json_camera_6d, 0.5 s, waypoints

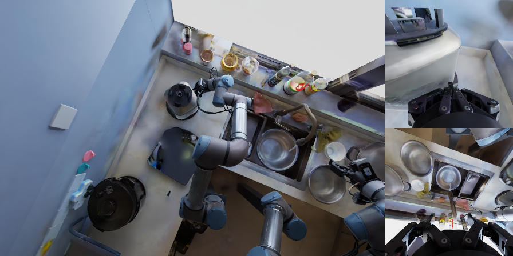R 667 155 826, 5 -37 93, -99 -14 0, 87. L 4 -272 1310, -68 2 73, 10 -99 12, 0. Camera 1358, -1 -12 -99
{"right": {"position": [0.667, 0.155, 0.826], "rotation": [-0.126, 0.918, 0.376, -0.991, -0.136, -0.001], "gripper": 0.087}, "left": {"position": [0.004, -0.272, 1.310], "rotation": [-0.723, -0.153, -0.674, 0.096, -0.988, 0.121], "gripper": 0.000}}

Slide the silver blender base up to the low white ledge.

{"right": {"position": [0.667, 0.155, 0.826], "rotation": [-0.126, 0.918, 0.376, -0.991, -0.136, -0.001], "gripper": 0.088}, "left": {"position": [-0.018, -0.275, 1.284], "rotation": [-0.727, -0.094, -0.681, 0.018, -0.993, 0.118], "gripper": 0.000}}
